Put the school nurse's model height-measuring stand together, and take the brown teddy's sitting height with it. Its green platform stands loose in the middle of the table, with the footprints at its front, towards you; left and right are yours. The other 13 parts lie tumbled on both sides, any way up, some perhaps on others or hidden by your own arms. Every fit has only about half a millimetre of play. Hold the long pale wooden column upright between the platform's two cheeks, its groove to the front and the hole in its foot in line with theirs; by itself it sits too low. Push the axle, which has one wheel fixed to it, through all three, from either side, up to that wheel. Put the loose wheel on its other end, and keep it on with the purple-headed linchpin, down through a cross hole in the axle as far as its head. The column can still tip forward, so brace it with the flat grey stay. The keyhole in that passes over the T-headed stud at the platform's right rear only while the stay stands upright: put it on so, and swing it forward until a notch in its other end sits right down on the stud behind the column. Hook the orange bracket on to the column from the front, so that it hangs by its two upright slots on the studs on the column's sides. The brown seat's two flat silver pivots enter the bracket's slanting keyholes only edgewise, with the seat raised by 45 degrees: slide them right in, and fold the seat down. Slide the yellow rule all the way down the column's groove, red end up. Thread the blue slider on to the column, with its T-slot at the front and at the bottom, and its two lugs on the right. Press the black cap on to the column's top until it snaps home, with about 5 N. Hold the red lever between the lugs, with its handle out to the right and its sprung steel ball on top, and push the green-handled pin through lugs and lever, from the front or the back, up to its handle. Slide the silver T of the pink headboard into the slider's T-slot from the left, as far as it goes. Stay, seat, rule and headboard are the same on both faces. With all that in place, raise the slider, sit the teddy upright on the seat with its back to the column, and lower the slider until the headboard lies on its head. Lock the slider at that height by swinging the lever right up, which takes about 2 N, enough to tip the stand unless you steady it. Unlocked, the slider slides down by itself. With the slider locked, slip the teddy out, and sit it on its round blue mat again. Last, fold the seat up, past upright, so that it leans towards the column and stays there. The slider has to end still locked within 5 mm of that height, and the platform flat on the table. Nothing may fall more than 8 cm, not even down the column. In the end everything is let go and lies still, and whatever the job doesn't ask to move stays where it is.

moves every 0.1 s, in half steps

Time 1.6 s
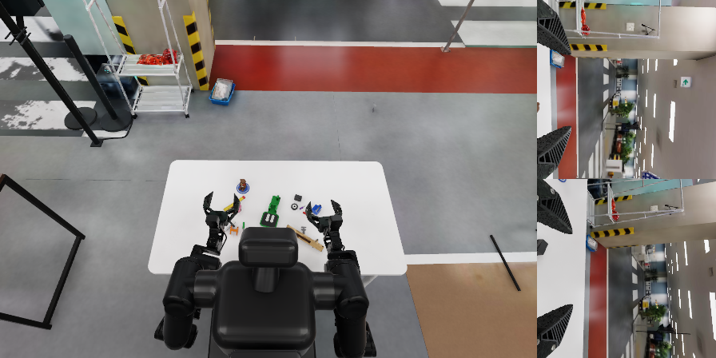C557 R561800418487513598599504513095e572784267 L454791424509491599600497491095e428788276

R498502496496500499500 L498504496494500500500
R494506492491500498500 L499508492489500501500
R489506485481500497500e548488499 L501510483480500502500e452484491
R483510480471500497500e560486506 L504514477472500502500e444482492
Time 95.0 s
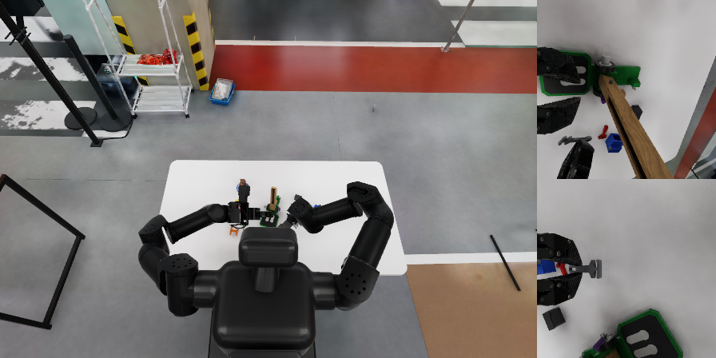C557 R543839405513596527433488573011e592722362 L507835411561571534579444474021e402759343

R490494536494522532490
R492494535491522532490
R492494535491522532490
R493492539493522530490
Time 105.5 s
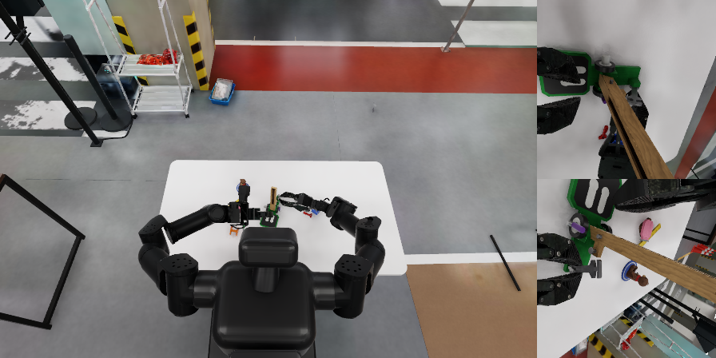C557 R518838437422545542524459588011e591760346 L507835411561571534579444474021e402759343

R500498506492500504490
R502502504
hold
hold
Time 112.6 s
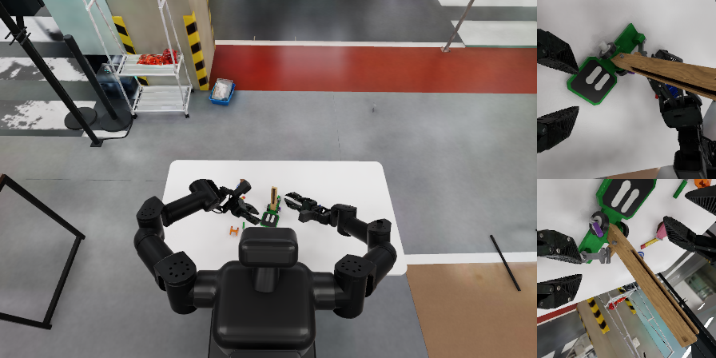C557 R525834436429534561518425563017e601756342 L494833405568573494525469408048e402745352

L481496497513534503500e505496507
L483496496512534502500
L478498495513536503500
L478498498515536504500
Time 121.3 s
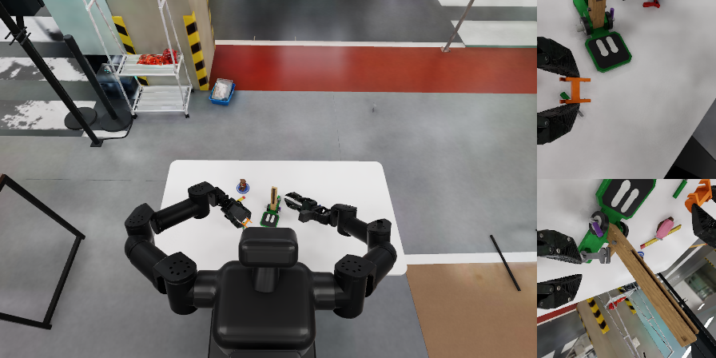C557 R525834436429534561518425563017e601756342 L478834400540591495436525428037e394745345

L523494504497466487490
L523494504496466489490
L523494506496464489490
L523494506497464487490
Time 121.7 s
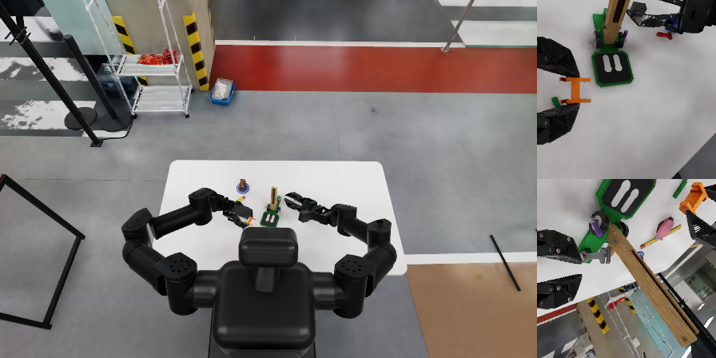C557 R525834436429534561518425563017e601756342 L482833402548587507463528412037e392747342

L523494504497464487490
L523494504496464489490
L523494504496466489490
L525494505497466487490
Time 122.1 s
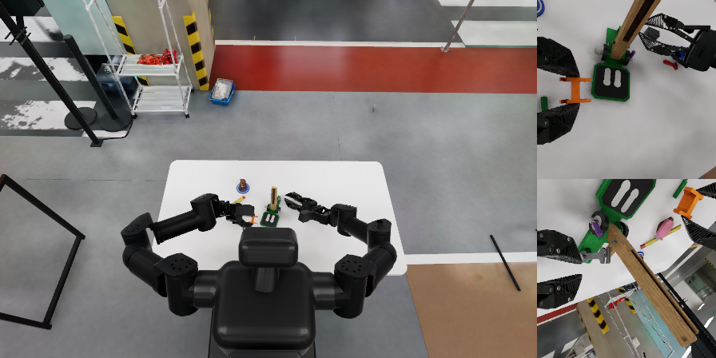C557 R525834436429534561518425563017e601756342 L486833403551584519490528404037e392751339

L527494505497466487490
L529494503496466489490
L527494505497464487490e520542483
L526492506497464487490e521548478
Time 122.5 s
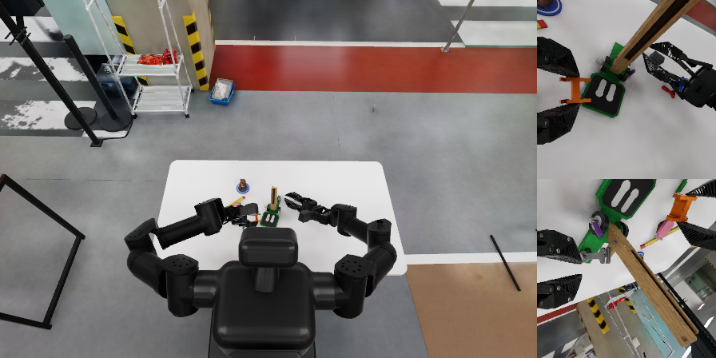C557 R525834436429534561518425563017e601756342 L490832405551580531518526405037e394757336

L524494502496464486490
L526492506496464486490
L523496506495464488490
L525494508497464487490
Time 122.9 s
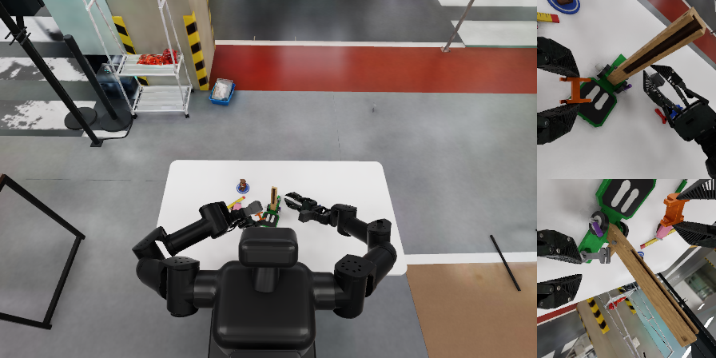C557 R525834436429534561518425563017e601756342 L494831407547577543544522413037e401767332

L523494506497464487490
L523496504496464486490
L523494506496464486490
L522496505496464486490
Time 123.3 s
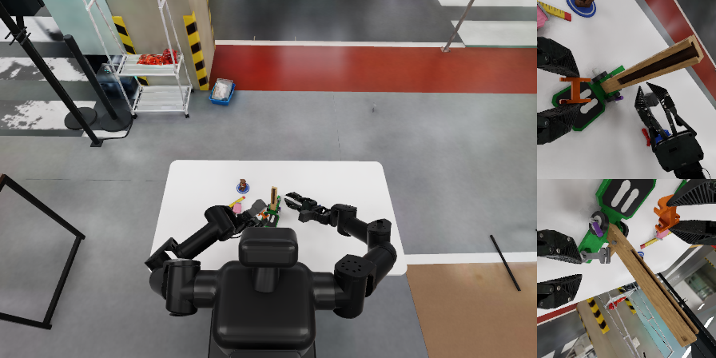C557 R525834436429534561518425563017e601756342 L499830408541574554567516427037e412778325

L520498507496462486490
L519500505495462488490
L520500504495464488490
L519500505496462486490
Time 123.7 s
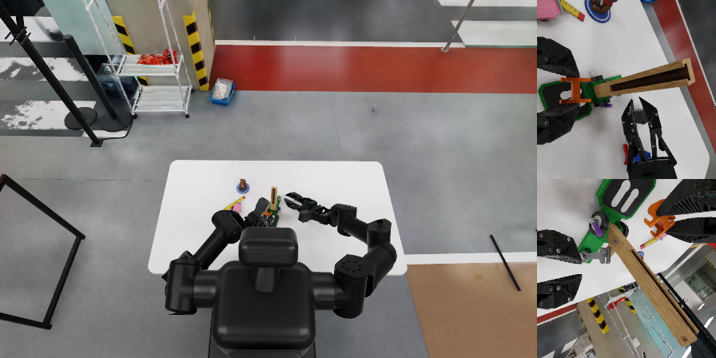C557 R525834436429534561518425563017e601756342 L502830410531572562585509448037e427787318

L519502505495462488490
L520502504495464488490e557514475
L516502509496474489490e527504496
L509508511497486495490
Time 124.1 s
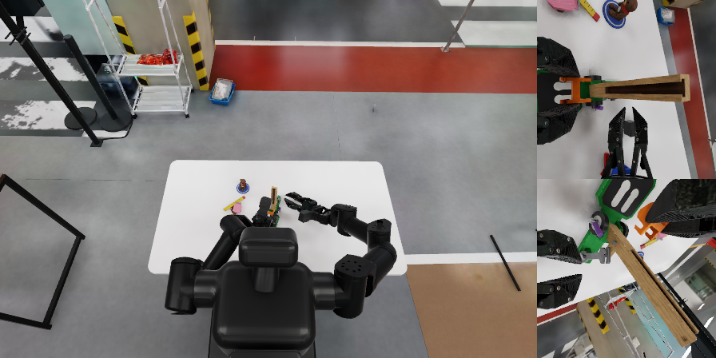C557 R525834436429534561518425563017e601756342 L506830411522572566594501467037e437790313

L508504512500490497490
L505500509500494497490
L504502508e484494523
L503504513e477490530
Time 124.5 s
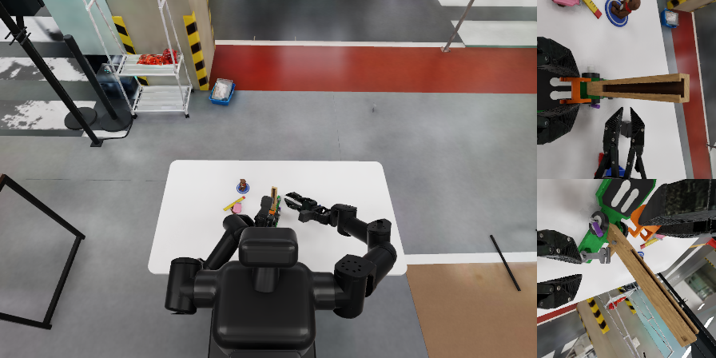C557 R525834436429534561518425563017e601756342 L507830413521572566595499470037e438790315

L500502521
L504500511
L502500504
hold
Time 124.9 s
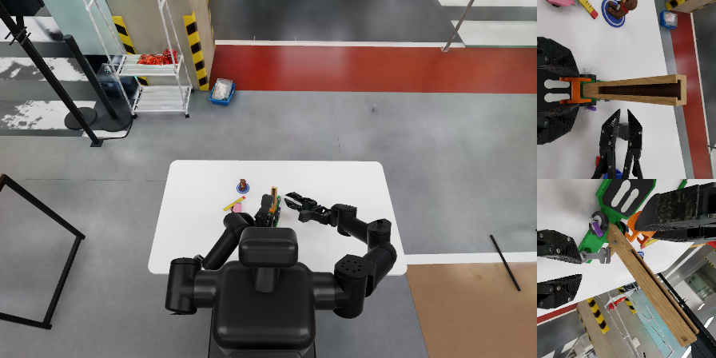C557 R525834436429534561518425563017e601756342 L507831415521572566595500470037e437789318

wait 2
L502500507
L504498514500500503490
L506496515
L504496508e488492521
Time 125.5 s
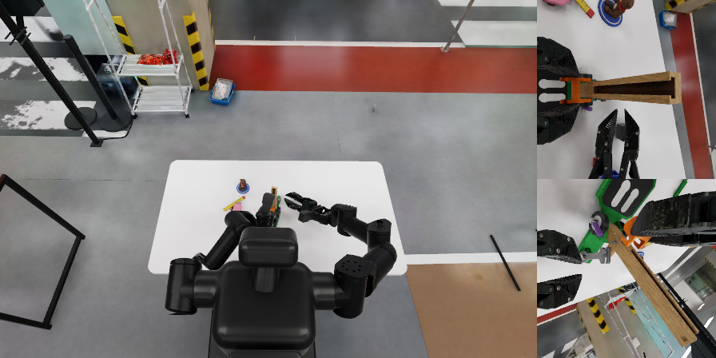C557 R525834436429534561518425563017e601756342 L508830417520572566595501470037e438788319

Le483494514
L497500503
hold
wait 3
L500500503
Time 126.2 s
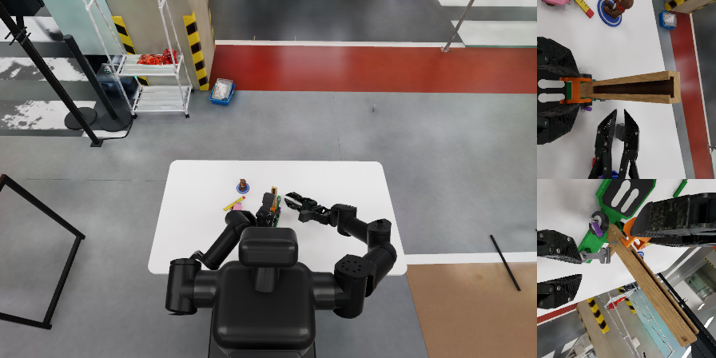C557 R525834436429534561518425563017e601756342 L508830417520572566595501470037e436788321

L500500506
L502500504
L503500503e482492519
Le482492516
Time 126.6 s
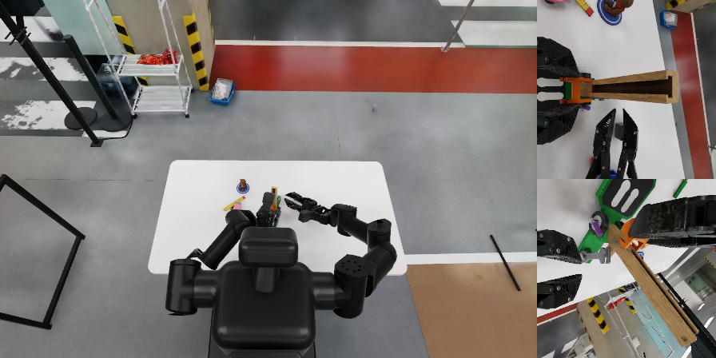C557 R525834436429534561518425563017e601756342 L508830417520572566595500470037e435787323

L496500505
hold
hold
L502500501
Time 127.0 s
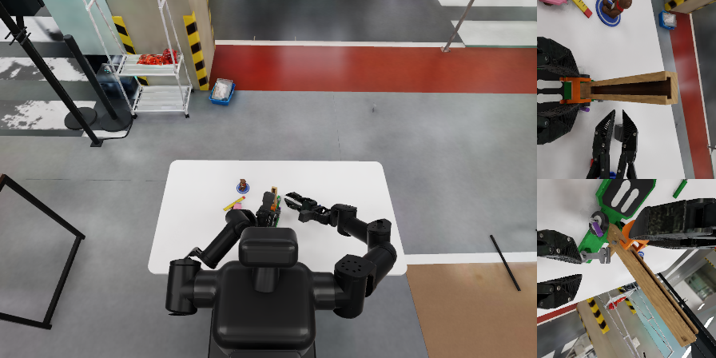C557 R525834436429534561518425563017e601756342 L508830418520572567595501470037e434786324

Le486492514
Le480490517
L499500504
L502500504
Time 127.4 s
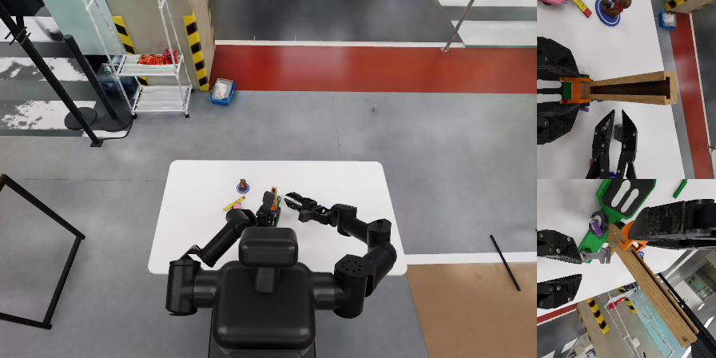C557 R525834436429534561518425563017e601756342 L508830418520572566595501470037e432785326

L502500507
L500500506
Le487492512
Le487492510
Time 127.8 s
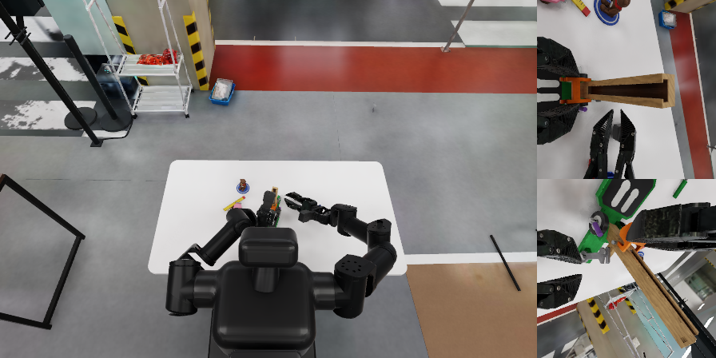C557 R525834436429534561518425563017e601756342 L509830419520572567595501470037e432785327

hold
hold
hold
hold
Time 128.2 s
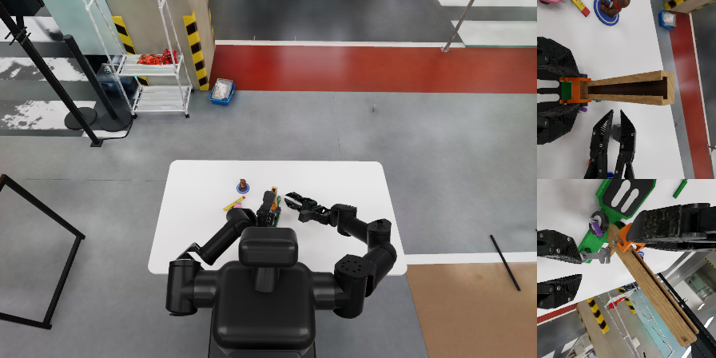C557 R525834436429534561518425563017e601756342 L509830419520572567595501470037e431785327

hold
hold
hold
L502500504
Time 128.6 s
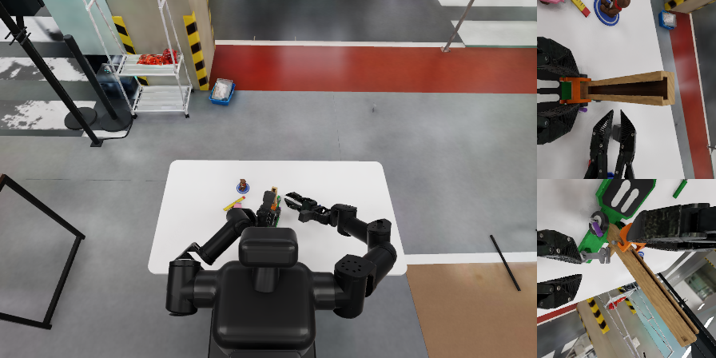C557 R525834436429534561518425563017e601756342 L509830419520572566595501470037e431784328

L502500510
L505500512
L506500515
L504500511e493488520
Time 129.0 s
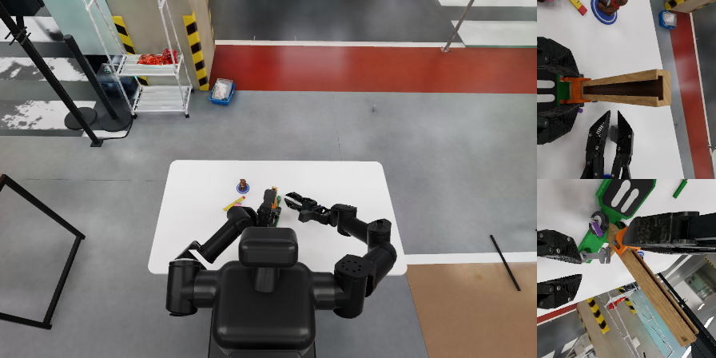C557 R525834436429534561518425563017e601756342 L509831421520572566595501470037e432784329

L502502504e487488518
L497508500
L497512497
L497514497
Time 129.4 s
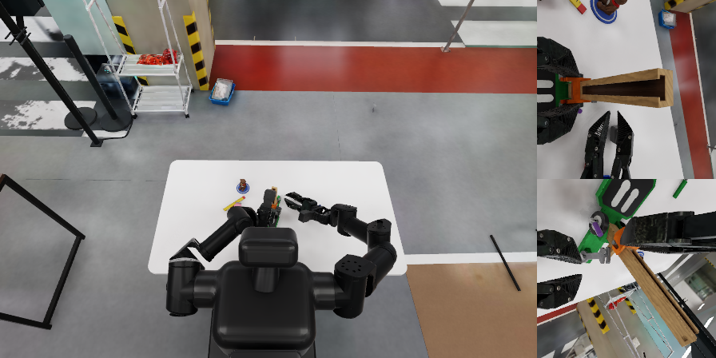C557 R525834436429534561518425563017e601756342 L509832421520572567595501470037e430782331

L497516497
L497518497
L498516499
L500508500e494492510
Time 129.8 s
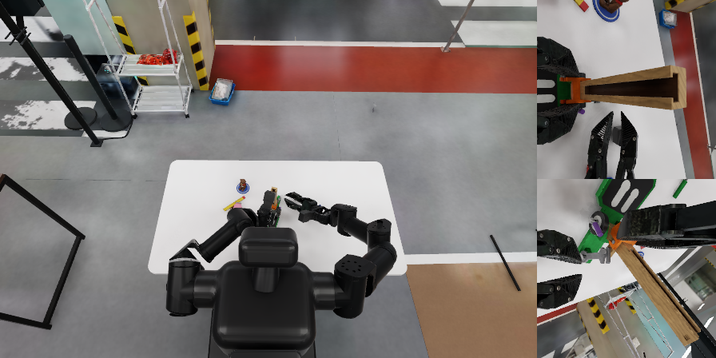C557 R525834436429534561518425563017e601756342 L509834421520572567595501470037e430783330

L502500501e494490516
hold
hold
hold
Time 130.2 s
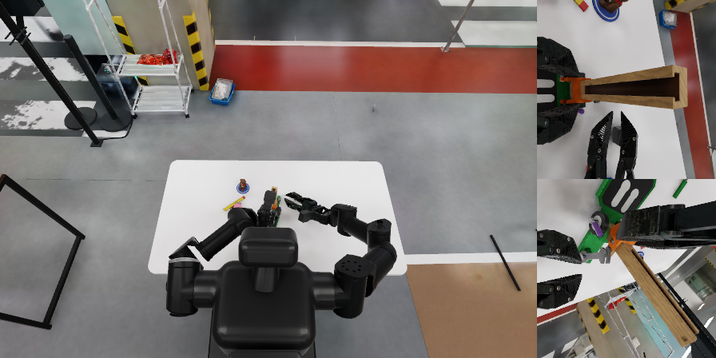C557 R525834436429534561518425563017e601756342 L509834421520572566595501470037e429782332

hold
L500500500500500503514
L500500500500500503509
L502500501500502500508
hold
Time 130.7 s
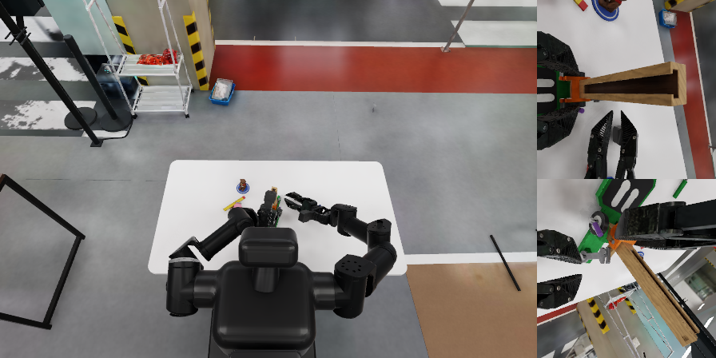C557 R525834436429534561518425563017e601756342 L510834422520572566595501470045e429781332

hold
hold
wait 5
L495492491
L490486481
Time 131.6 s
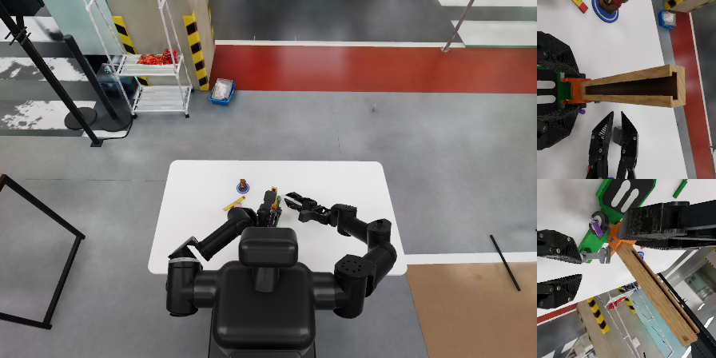C557 R525834436429534561518425563017e601756342 L509833421520572566595502469045e428781332

L475476474497498500500
L465470470493496502500
L445476488489494504507
L432488503485492503507
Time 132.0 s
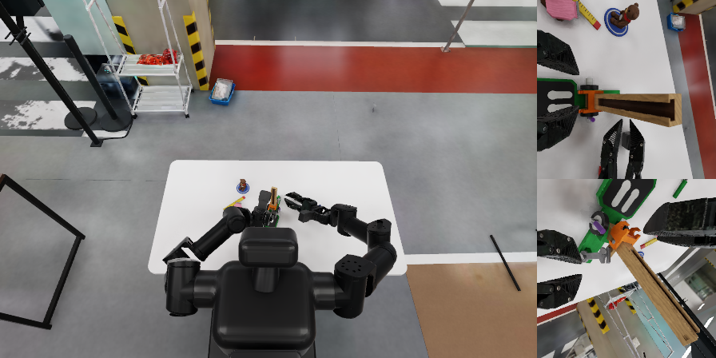C557 R525834436429534561518425563017e601756342 L502830416517576563596502471046e424781331

L436492511486492504505
L433494512486492504500
L428498508483490504500
L426498511485490506500
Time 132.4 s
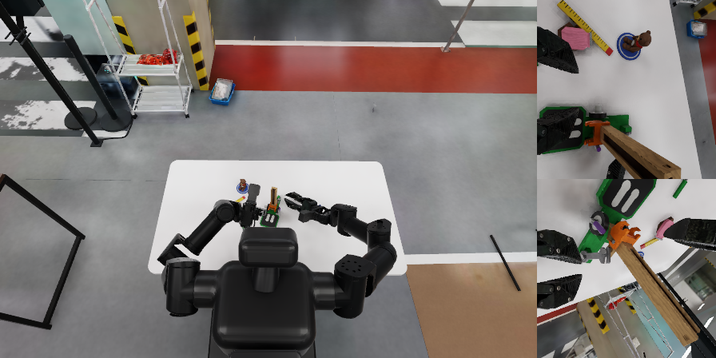C557 R525834436429534561518425563017e601756342 L487829417511584553597502477051e420778333

L430496509485492506500
L425498508482490506500
L430498509485490506500
L434502510485492506500
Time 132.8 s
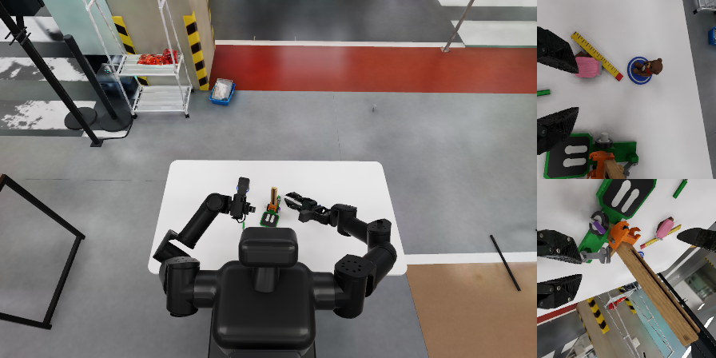C557 R525834436429534561518425563017e601756342 L474829417505590542598503482051e417775337

L440504507485492506500
L444504511488492505500
L466502506493496502500e477476515
L481512507e478480510
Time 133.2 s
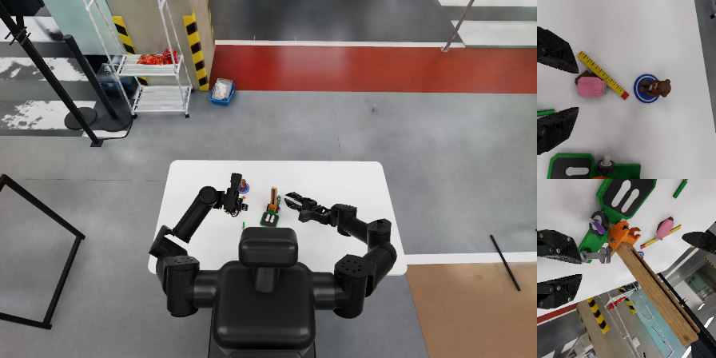C557 R525834436429534561518425563017e601756342 L465831419502593536599504485051e414771340

L488520505499498502500
L489522504
L493518505497498500500
L495516503
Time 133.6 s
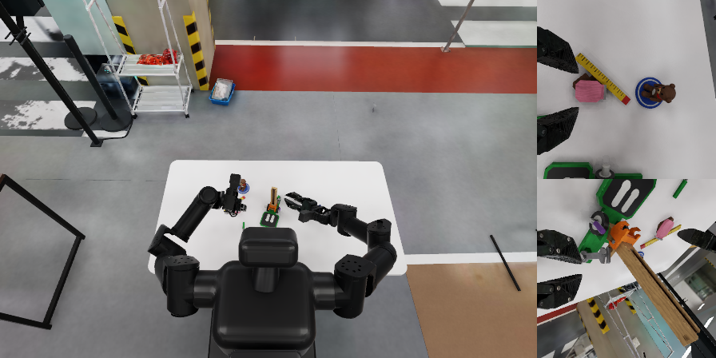C557 R525834436429534561518425563017e601756342 L463835419501594535599504486051e413770340

L497508503
L499510502
L500512503
L500514503e496492507
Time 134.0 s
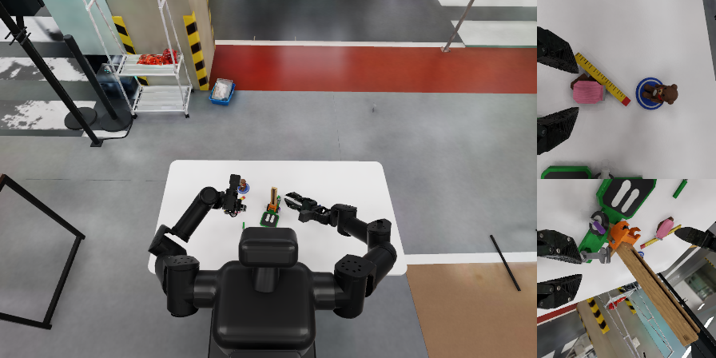C557 R525834436429534561518425563017e601756342 L463837420501594535599504486051e413770341

L500510503e496492507
L496504502
hold
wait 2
L500512503500502503500
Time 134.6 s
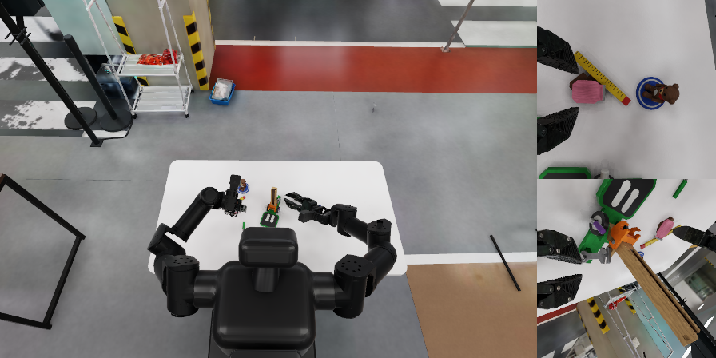C557 R525834436429534561518425563017e601756342 L463838421500594535599505486051e413769341

L500522503500504503500
L504516498
L503514500502504501500
L504516501
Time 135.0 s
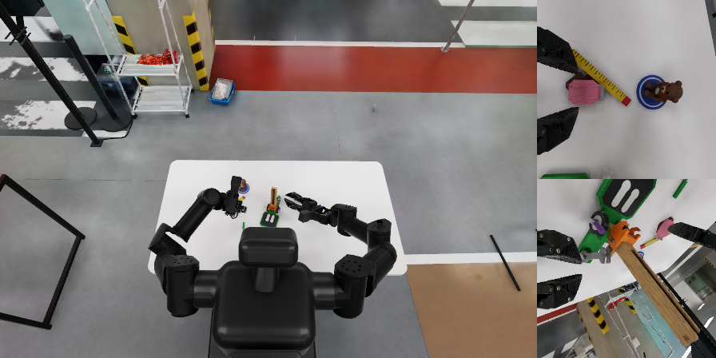C557 R525834436429534561518425563017e601756342 L463841421500594535599506484051e413769341

L504518498502504501500
L503512497
L502506501
L500504506
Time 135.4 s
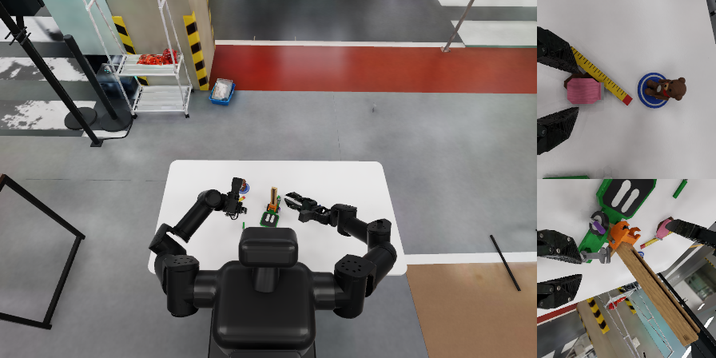C557 R525834436429534561518425563017e601756342 L463843422500593536598507482051e414769341

L500506506
L502508504
L503508500
L503506497
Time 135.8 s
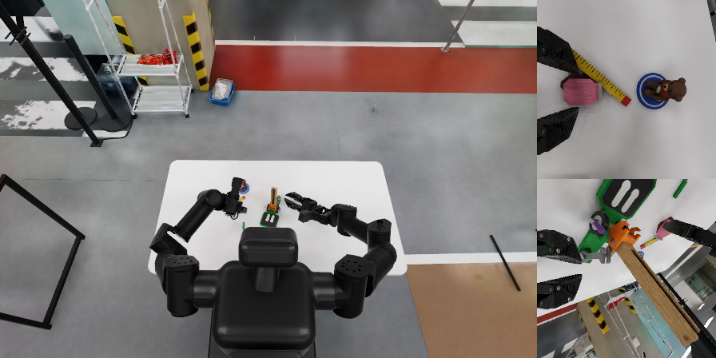C557 R525834436429534561518425563017e601756342 L463844422500593536598507482051e414769342

L504504495500500500460
L504502495500500500460
L503500497500500500460
L503500497498500499461
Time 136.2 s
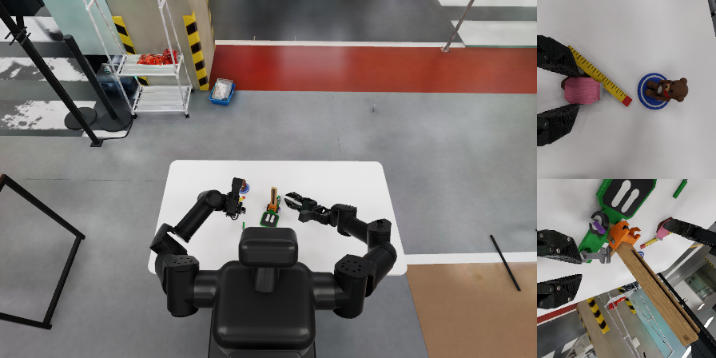C557 R525834436429534561518425563017e601756342 L463845422500593536598507483039e414769341

L504500498500500497461
L501500498500500500461
hold
hold
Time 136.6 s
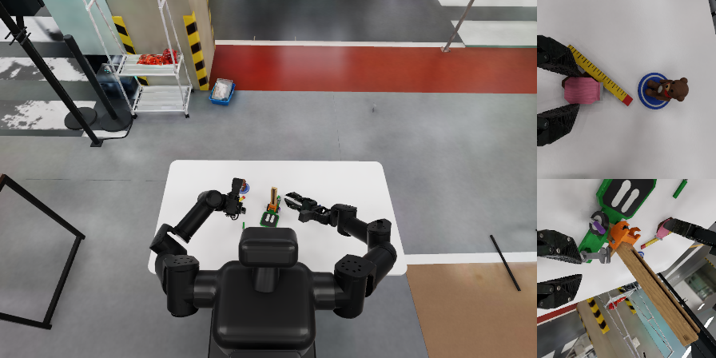C557 R525834436429534561518425563017e601756342 L463845422500593536598507483039e414769341

hold
hold
hold
L500486503
L498470506
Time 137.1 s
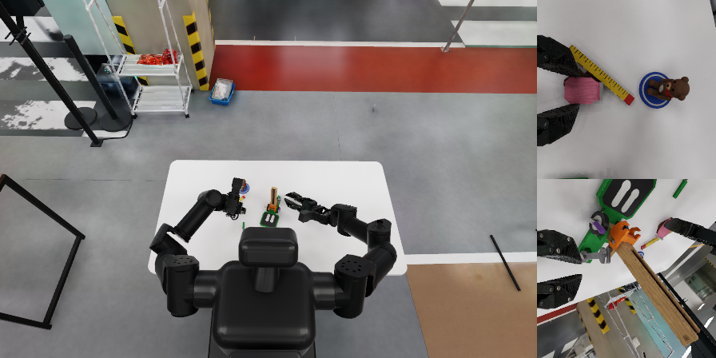C557 R525834436429534561518425563017e601756342 L463844421500594535598507482039e414769341

L491456498501498498490
L489454483501496498490
L479478456498490496490
L478500439497486495490
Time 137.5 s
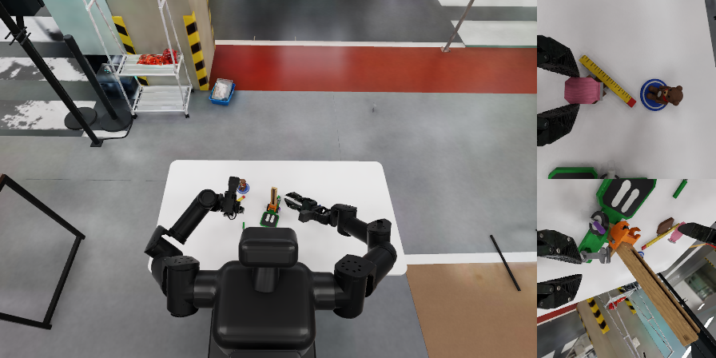C557 R525834436429534561518425563017e601756342 L461837416500594535599504487039e410770337

L478510448497490497490
L483510449497492497490
L480508449497488497490
L481510451497490497490
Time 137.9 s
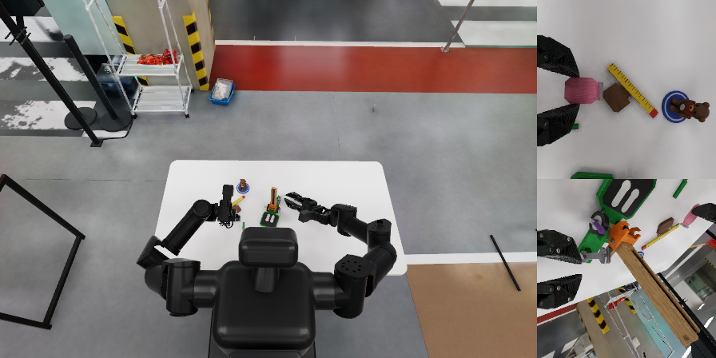C557 R525834436429534561518425563017e601756342 L457839406500595533600502494039e404772329

L488508464497494497490e471494473
L489512475498494499490e474490481
L491516479
L493516481498498499490
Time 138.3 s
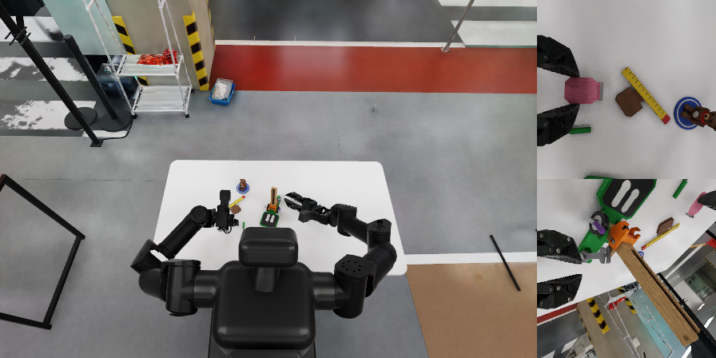C557 R525834436429534561518425563017e601756342 L456841400500595531600501498039e400772324

L494514485
L494510492500496500490
L497510495
L497512497
